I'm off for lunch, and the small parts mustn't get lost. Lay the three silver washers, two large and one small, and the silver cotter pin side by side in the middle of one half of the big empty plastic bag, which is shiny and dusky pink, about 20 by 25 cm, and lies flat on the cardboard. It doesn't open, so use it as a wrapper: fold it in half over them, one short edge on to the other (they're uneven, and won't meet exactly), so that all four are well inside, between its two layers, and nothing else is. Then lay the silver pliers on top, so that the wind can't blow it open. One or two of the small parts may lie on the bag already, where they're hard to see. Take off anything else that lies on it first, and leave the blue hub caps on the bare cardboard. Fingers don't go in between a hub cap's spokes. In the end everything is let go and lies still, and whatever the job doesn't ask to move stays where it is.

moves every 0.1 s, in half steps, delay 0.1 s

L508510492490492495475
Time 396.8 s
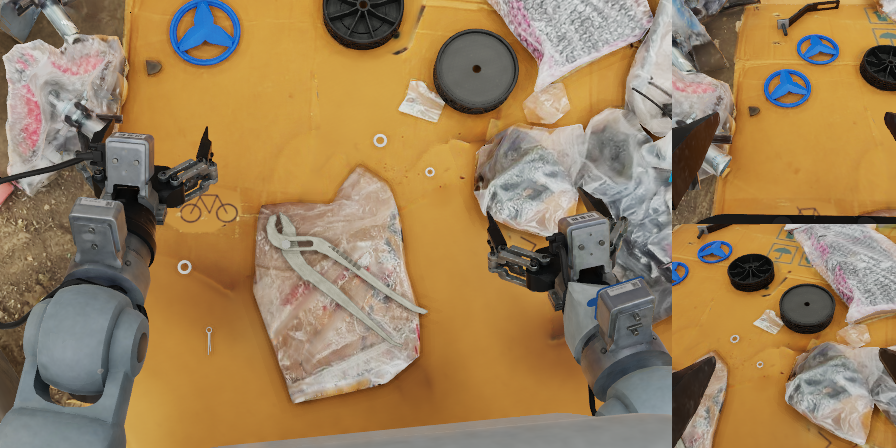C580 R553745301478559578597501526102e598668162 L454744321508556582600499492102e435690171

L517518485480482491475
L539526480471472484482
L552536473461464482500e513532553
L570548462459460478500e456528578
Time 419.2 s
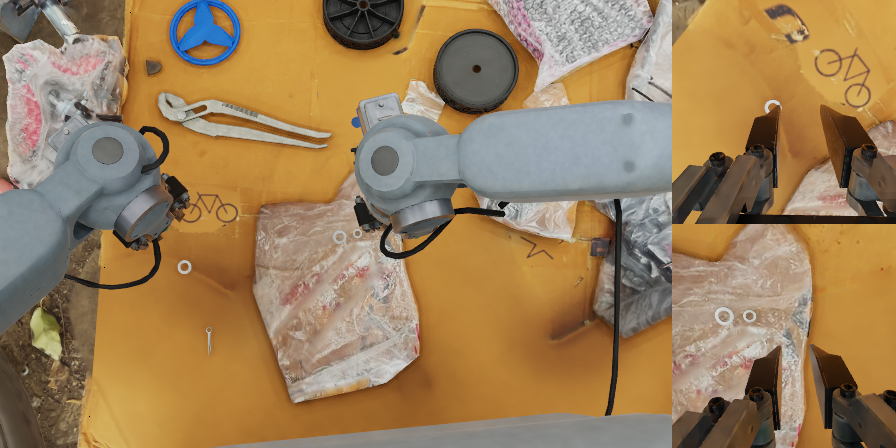C580 R520781299500600500597500526019e599660294 L450781296500600502574499567027e393673232

R600462511 L506556458498554500500
R602464509 L504548470498538500500
R590468507e579462454 L501532484500520502500
R576472506e566468455 L500522492
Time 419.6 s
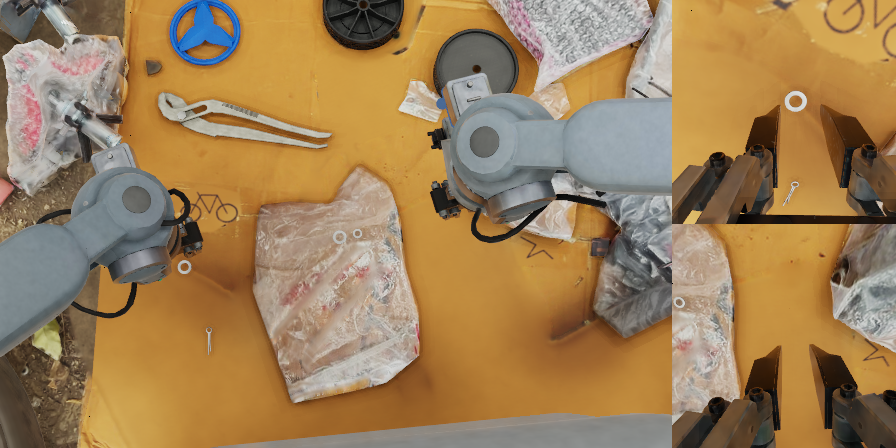C580 R541773301500600500597500526019e616651288 L451792289501600501593499537027e393673233

R552478505 L500512496
R538484506 L500508496
R516490503 L500504498
R506496500
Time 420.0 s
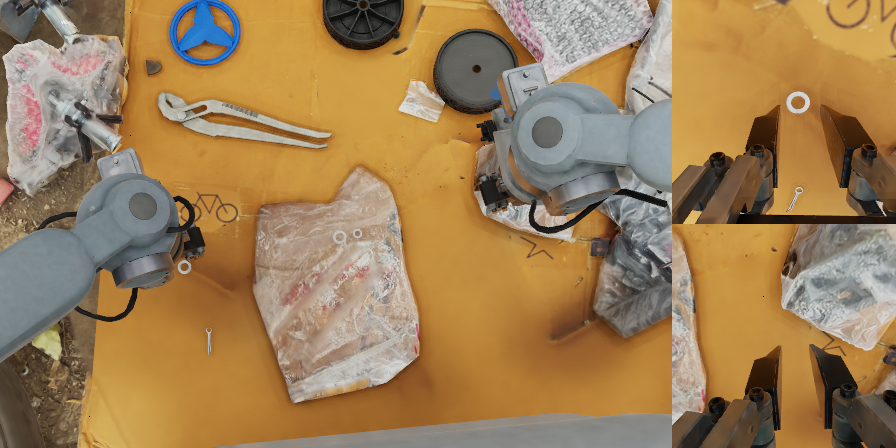C580 R551770302500600500597500526019e625646282 L452793288500600501593500536027e394674233

hold
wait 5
L500508496
L500516494
L500520492
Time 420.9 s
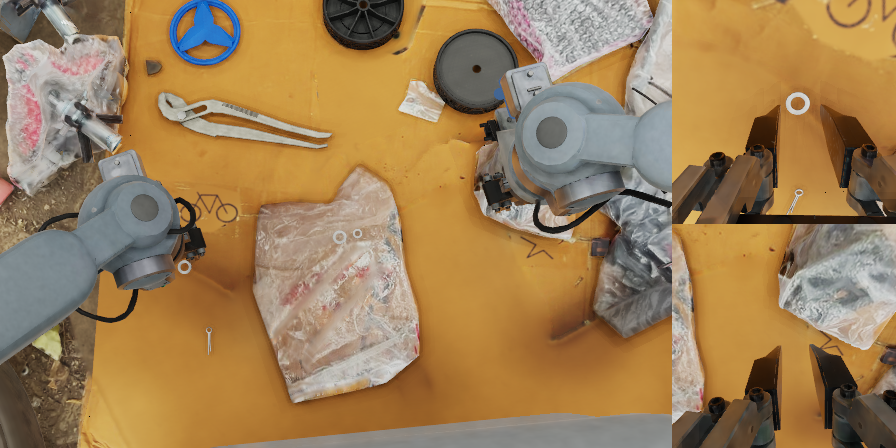C580 R552769302500600500597500526019e626645281 L452794288500600501593499536027e394674233

L500522494
L500516496
L498510498
L498506500
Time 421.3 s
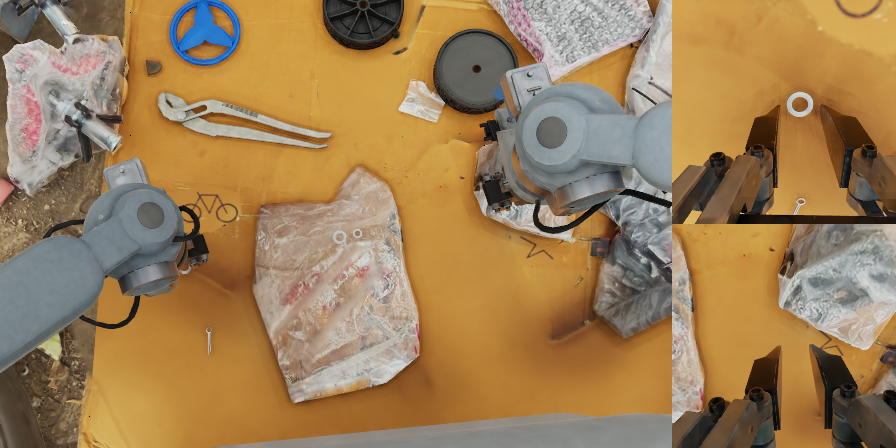C580 R552769302500600500597500526019e626645281 L452798287500600501593500536027e396676233

L498506500
L500504500500500500495
L500504500500500500495
L498504500500500500493
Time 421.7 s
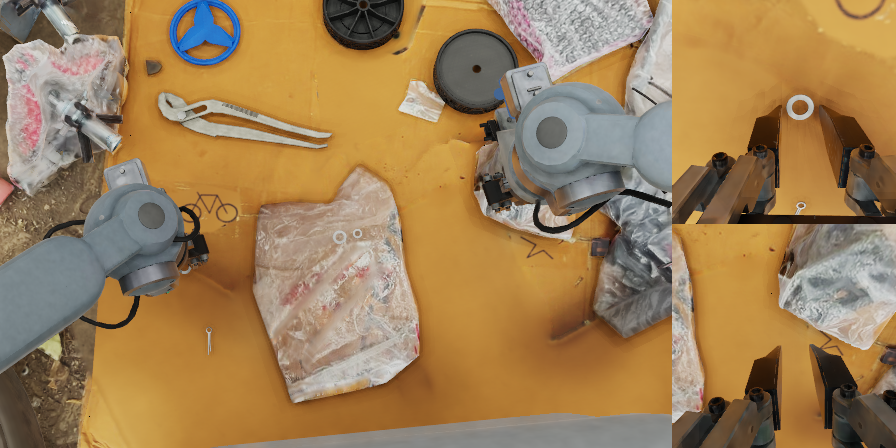C580 R552769302500600500596500526019e626645281 L452799287500600501593499536024e396676233

L496504498
L494504498498500500495
L494502498
L492504498498500502493
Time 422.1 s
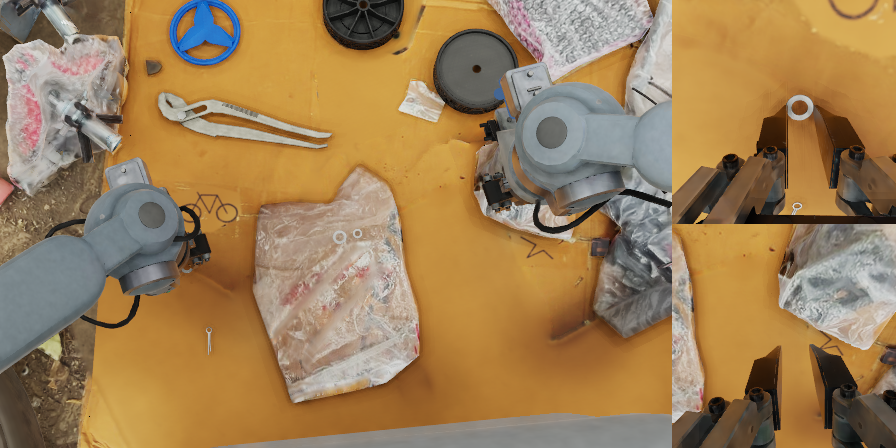C580 R552769302500600500596500526019e626645281 L453799287501600501594498535017e396676233

L492504498500500502494
L492496498500500502495
L492488496
L494474498
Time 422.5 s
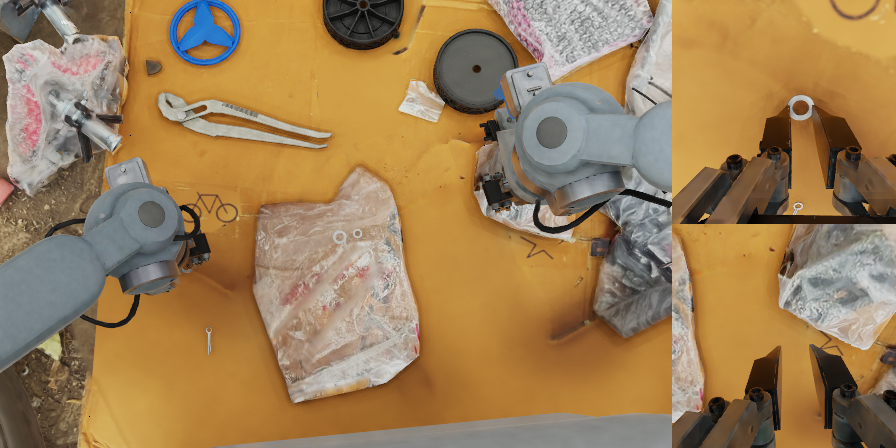C580 R552769302500600500596500526019e626645281 L452799287501600501594499535015e396676233

L500464500500498500506
L502474506
L502486508
L500494506
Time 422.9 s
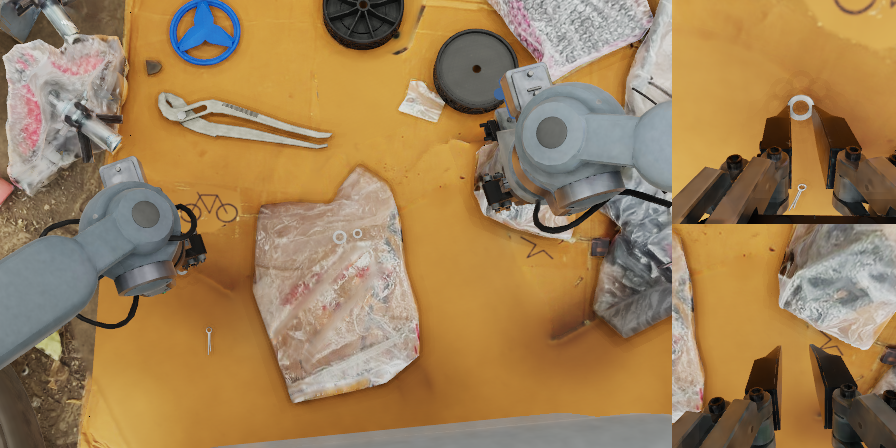C580 R552769302500600500596500526019e626645281 L452795286500600501593500536015e394674232

L498496506
L498496506
L498496506
L498496504
hold
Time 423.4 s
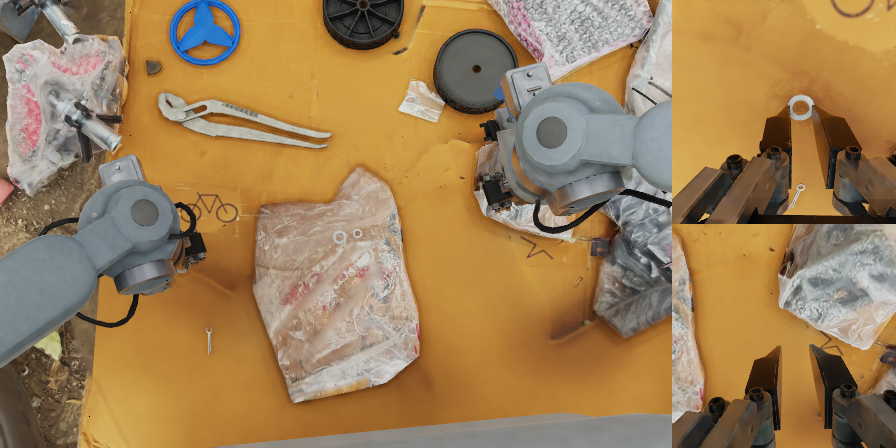C580 R552769302500600500596500526019e626645281 L452794287500600501593500536015e394674232

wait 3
L512488503
L524476505
L553478513
L575484516
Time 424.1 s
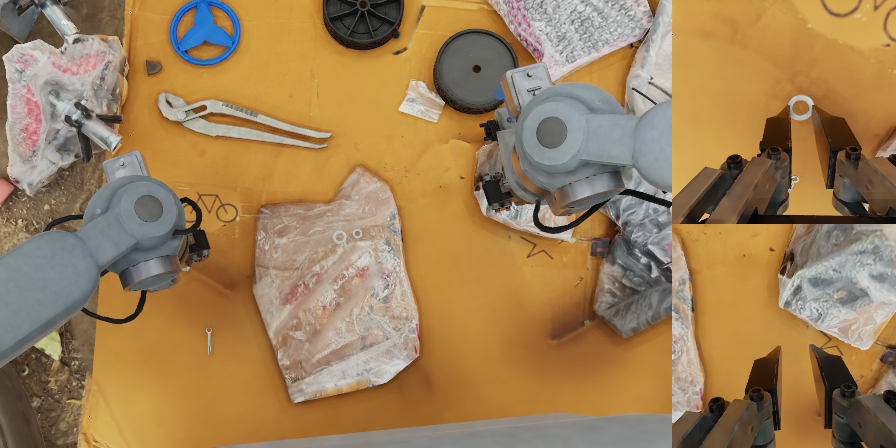C580 R552769302500600500596500526019e626645281 L454791287499600501593500536015e395675233

L599492519
L609498524
L613502522
L609504522
